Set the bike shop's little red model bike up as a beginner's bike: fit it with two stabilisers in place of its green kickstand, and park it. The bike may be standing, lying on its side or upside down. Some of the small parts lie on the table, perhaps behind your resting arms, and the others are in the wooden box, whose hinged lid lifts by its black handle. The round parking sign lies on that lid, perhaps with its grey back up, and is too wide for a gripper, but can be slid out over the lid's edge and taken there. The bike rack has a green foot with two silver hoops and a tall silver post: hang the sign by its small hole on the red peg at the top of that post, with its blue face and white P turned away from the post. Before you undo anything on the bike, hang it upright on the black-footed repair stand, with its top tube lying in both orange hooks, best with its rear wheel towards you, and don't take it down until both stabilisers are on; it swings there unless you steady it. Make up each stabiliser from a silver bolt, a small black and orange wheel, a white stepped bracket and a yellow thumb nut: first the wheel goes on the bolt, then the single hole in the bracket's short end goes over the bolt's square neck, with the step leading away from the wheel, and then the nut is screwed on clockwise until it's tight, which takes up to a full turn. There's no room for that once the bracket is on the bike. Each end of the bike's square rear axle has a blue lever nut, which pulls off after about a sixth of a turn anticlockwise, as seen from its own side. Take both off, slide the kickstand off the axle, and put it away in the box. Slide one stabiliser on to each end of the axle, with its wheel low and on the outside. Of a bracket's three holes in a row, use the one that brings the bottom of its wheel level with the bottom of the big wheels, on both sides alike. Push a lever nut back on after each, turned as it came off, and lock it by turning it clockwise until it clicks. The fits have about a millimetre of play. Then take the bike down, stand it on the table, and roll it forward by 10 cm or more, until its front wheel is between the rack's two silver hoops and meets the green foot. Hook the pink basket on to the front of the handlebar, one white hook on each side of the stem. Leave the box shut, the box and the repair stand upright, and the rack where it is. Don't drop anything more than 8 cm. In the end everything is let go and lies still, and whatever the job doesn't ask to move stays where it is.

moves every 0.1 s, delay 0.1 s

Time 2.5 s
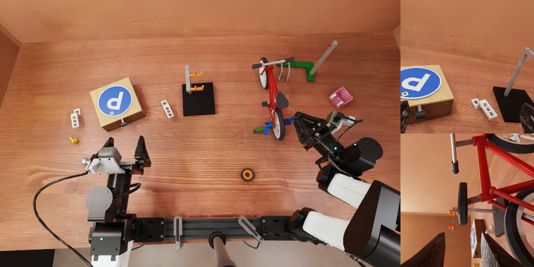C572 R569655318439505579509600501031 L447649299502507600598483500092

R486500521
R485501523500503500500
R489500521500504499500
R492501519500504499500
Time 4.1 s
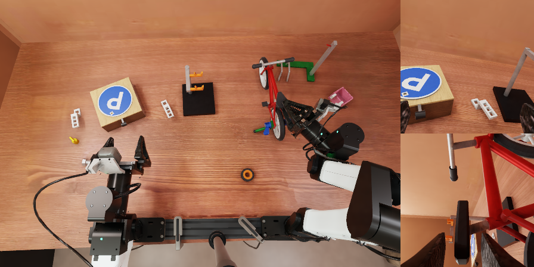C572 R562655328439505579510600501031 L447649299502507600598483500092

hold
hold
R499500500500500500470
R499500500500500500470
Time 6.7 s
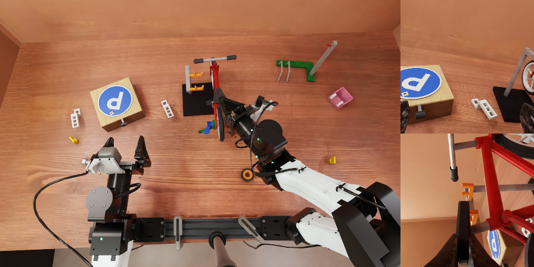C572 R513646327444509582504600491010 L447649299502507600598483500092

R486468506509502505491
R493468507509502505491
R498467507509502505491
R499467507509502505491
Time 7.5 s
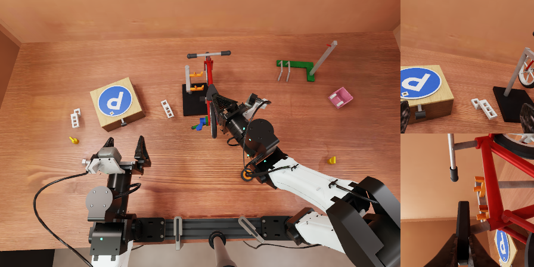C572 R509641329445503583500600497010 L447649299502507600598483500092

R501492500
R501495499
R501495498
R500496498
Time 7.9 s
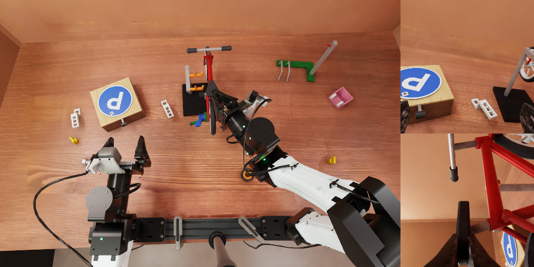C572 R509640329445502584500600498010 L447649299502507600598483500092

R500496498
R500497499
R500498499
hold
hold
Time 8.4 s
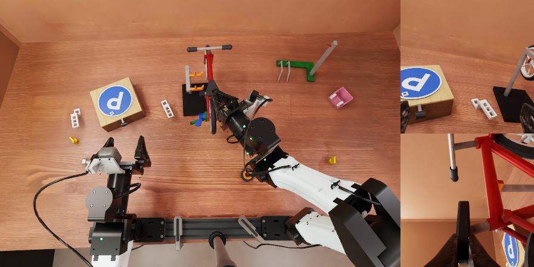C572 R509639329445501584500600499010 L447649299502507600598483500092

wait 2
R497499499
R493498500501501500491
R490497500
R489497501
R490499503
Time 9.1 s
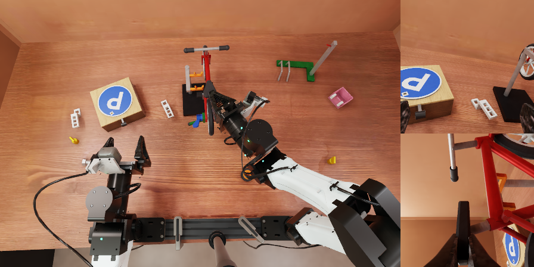C572 R507638328445500583500600500010 L447649299502507600598483500092

R490502504
R490506505
R489508505
R486510504498499499491
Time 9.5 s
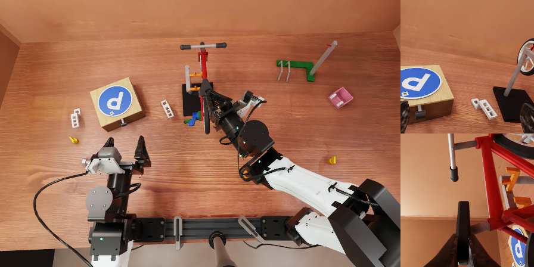C572 R504635328446498584499600502010 L447649299502507600598483500092

R484509503
R486509502498497499491
R488508501499497500491
R489507500499497500491
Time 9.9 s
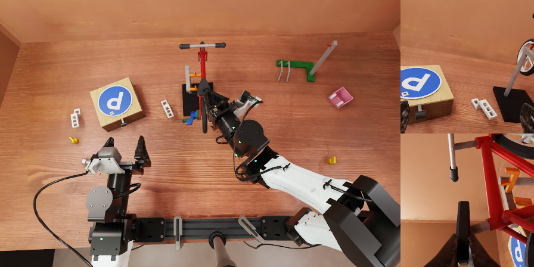C572 R503636328448498585499600502010 L447649299502507600598483500092

R489507500499497500491
R490507500498496499491
R490507500498496499491
R491506500499496500491
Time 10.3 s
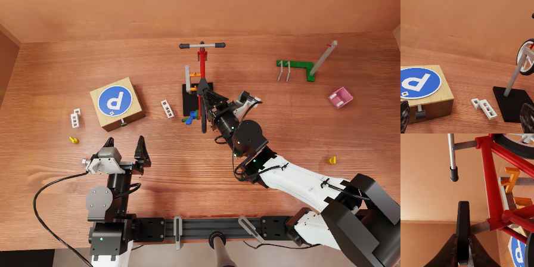C572 R502636329448498585499600502010 L447649299502507600598483500092

R493506499499497500491
R498505500
R502503502
R504502502
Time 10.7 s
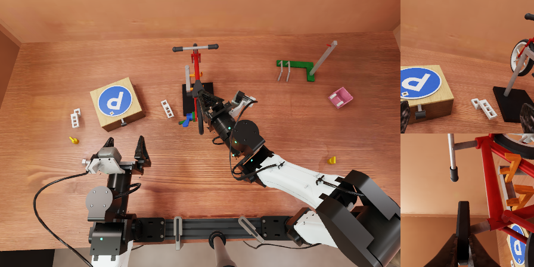C572 R499637328444498583500600502010 L447649299502507600598483500092

R504502502
R503502502
R503502502
R503502502
R502501502
R502501501
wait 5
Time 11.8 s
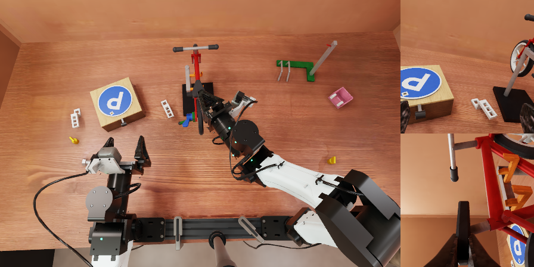C572 R499637328445499583499600501010 L447649299502507600598483500092

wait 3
R502501501
R503501502
R503501502
R503502502
R501501501
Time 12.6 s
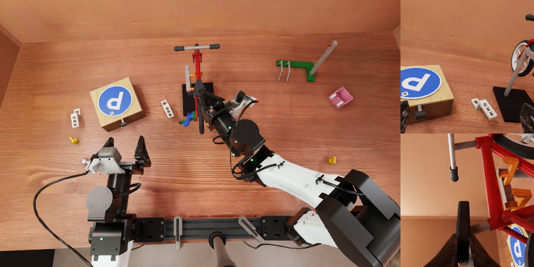C572 R500637329445499584499600501010 L447649299502507600598483500092

R501502500
hold
hold
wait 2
R499502499
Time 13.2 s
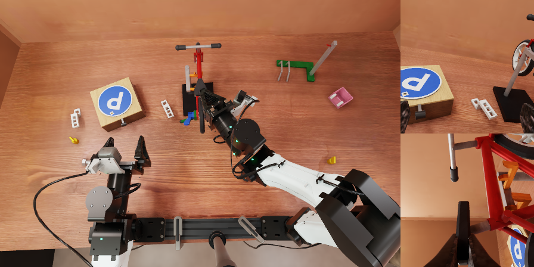C572 R501637329446498584499600501010 L447649299502507600598483500092

R499502499
R499502499
R499502499
hold
hold
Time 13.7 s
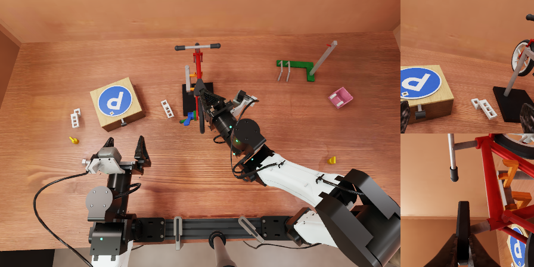C572 R500637329445498584499600501010 L447649299502507600598483500092

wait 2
R500509496498500499491
R500516494497500498491
R500517494497500498491
R500516496
R499513498499500499491
R499509498
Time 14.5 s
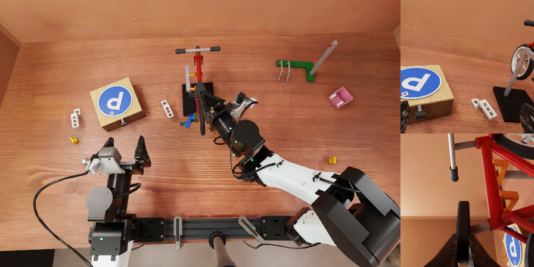C572 R500640329445500584500600500010 L447649299502507600598483500092

R499509498
R499511498499500499491
R500509498
R500508497
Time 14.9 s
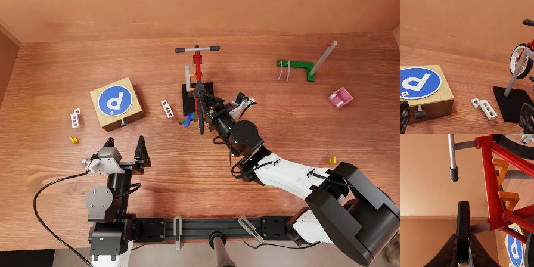C572 R500640329445498584498600502010 L447649299502507600598483500092

R500508496
R501507496
R501508496
R500506497
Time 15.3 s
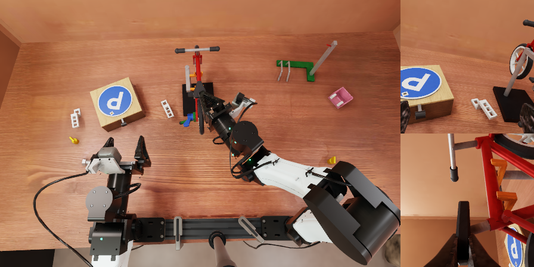C572 R500641329445498584499600501010 L447649299502507600598483500092

R500503498
R500503499
R499502499
hold
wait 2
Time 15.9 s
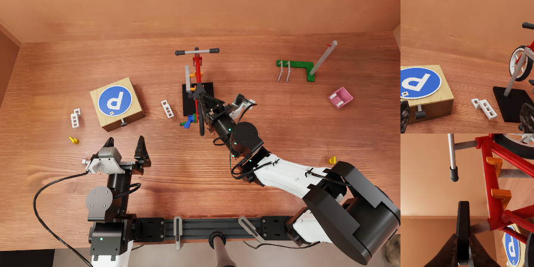C572 R500642329445499583499600501010 L447649299502507600598483500092

hold
hold
R500501500500501500521 L495481506490499503460
R500501500500501500521 L491462512480497507460
R501503500499501499516 L484445533471497509460
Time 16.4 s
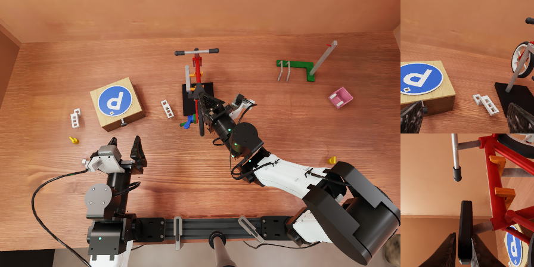C572 R499640328444496583497600503029 L446648300500522597599484504053

R502508502497501498500 L481438552469498509477
R509503492499501499500 L476459570468498508489
R516496482 L475478578470500506500
R521500475 L472500578473501504500
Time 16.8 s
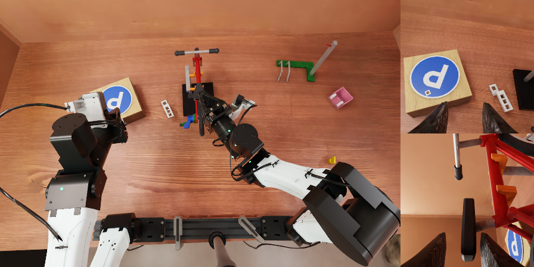C572 R500641327445497583498600502030 L440635317494556582599493512030

R520504473499500499500 L471512577475501503500
R512510482 L471527570477502502500
R506507491 L471534567479502501500
R502504497 L470547558479502500500
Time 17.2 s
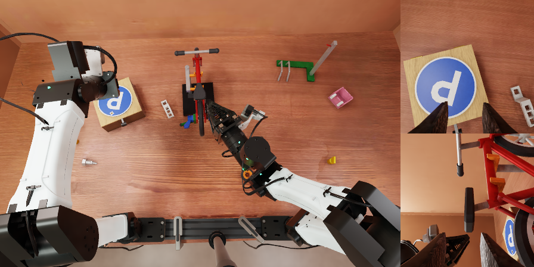C572 R506641320445497583498600502030 L431645341493582557599499514030

R502504497 L470556552480502499500
R502504497 L475557540483502499500
R502504497 L479553532486502499500
R502504498 L487535521491502499500
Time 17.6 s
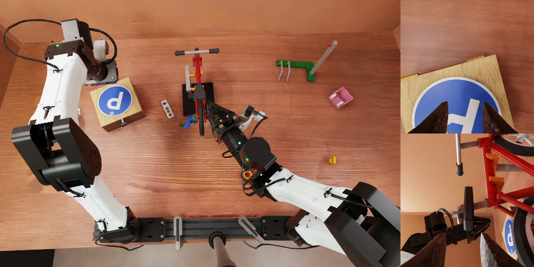C572 R506641320445498583498600502030 L422665356495594533599501513030

R501503499 L491521516495502499500
L493507510
L494501508
L495501505
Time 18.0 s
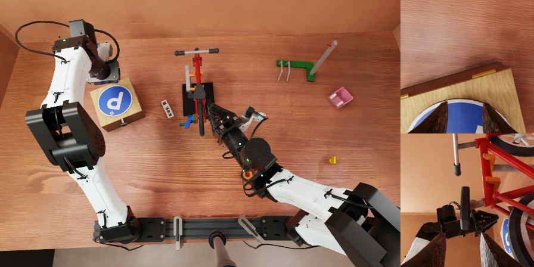C572 R506642319445498583499600501030 L420673360496596527599501511030

L496502503
L496502503
L496503503
L497503502
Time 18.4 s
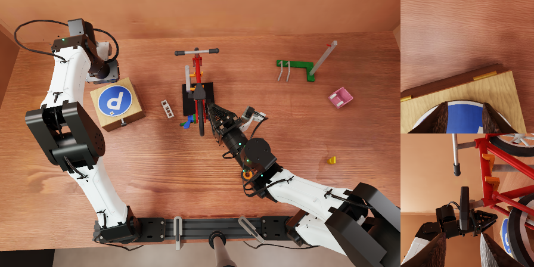C572 R506642319445498583499600501030 L420672361496596527599501511030

L499502501
hold
hold
hold
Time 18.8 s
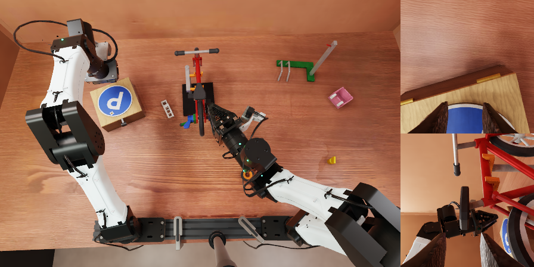C572 R506642319445498583499600501030 L419673361497596527599500511030

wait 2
L503512499499500500500
L505524497498500499500
L505527498498500499500
L505527495497500499500
L504520497
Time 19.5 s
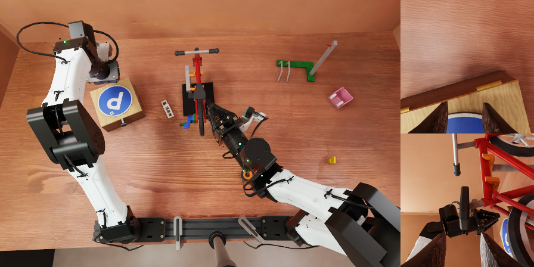C572 R506642319445498583499600501030 L419676362497596528599500511030

L504514497
L504512497
L504511497
L504510497
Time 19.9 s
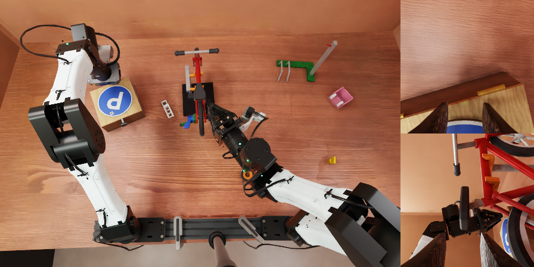C572 R506642319445499583499600501030 L419678362497596528599500511030

L504509497
L504509497
L505509496
L504506496
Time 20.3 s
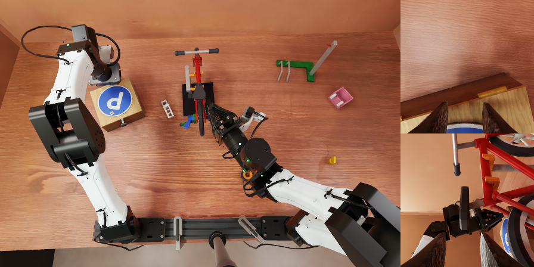C572 R506642319445499583499600501030 L419679362497596527599500511030

L502503498
L501502499
L501502498
L501502498
L501502498
L501502498
L501502498
L501502498
L501502498
L501502498
L501502498
L495493496502499501500
L489485494504498501500
L492485489503498501500
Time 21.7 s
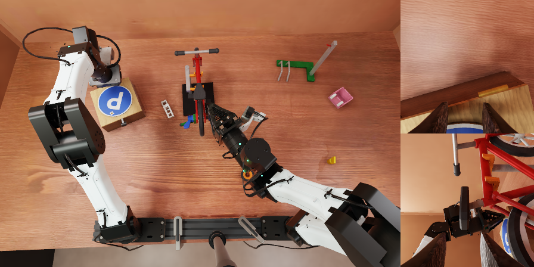C572 R506642319445499583499600501030 L419680362497596529599500511030

L495486484
L497487482
L498487482
L498487481502500501500
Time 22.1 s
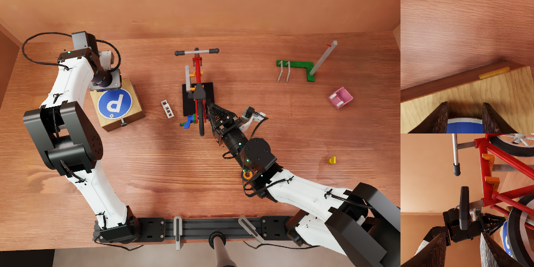C572 R506642319445499583499600501030 L420680357497596529599500511030

L498487481
L499488481
L499488482
L499496481500500500500
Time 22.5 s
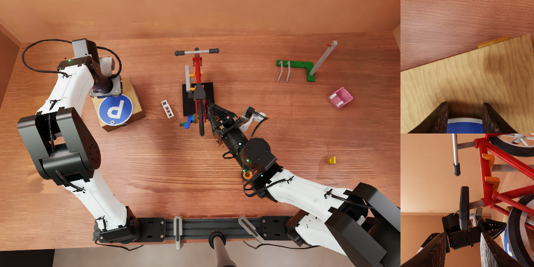C572 R506642319445499583499600501030 L421680351497596529599500511030

L499505480497500500500
L498504485
L498504488497500500500
L497504489497500500500
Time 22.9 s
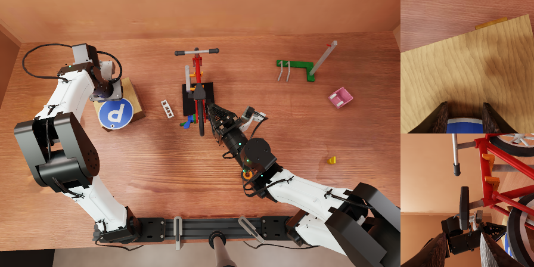C572 R506642319445499583499600501030 L422680349496595530599500511030

L497504489496500499500
L497504489496500499500
L497503490496500500500
L497503491497500500500
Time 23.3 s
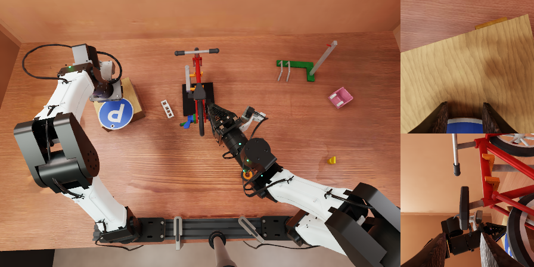C572 R506642319445499583499600501030 L422680349497595531599500511030

L497503491497500500500
L497503493
L498503495
L498503496
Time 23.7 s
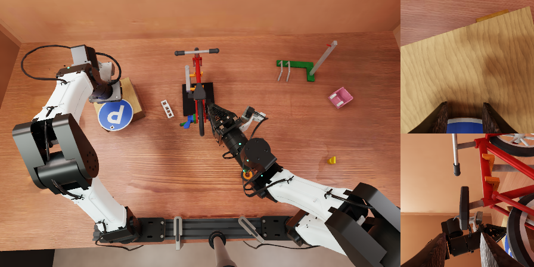C572 R506642319445499583499600501030 L422680347497595530599499510030

L498503497
L498503497
L498503497
L499502498
L499503498
L499503498
L499503498
L499503498
L499503498
L499503498
L499502498
L499503498
L504505508498500500500
L508507517498501500500
L508501523
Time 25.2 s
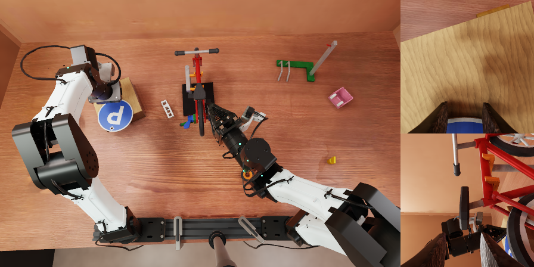C572 R506642319445499583499600501030 L422680347498596527599499510030

L507496527
L505481517504495502493
L504467509507491503493
L506466485515479505500
